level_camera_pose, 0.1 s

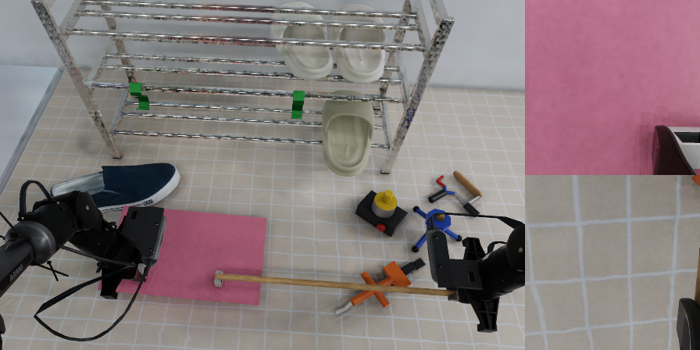R 334 684 237, -8 99 11, 7 -11 99, 9. L -225 708 288, 22 97 1, -9 3 -100, 22. Camera 764, 0 81 58, 100 0 0
R583671309492599511507489599009 L444677322522597501491503400022

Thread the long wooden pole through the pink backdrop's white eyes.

R583672309492599511508490599000 L440677321524597499491501400000
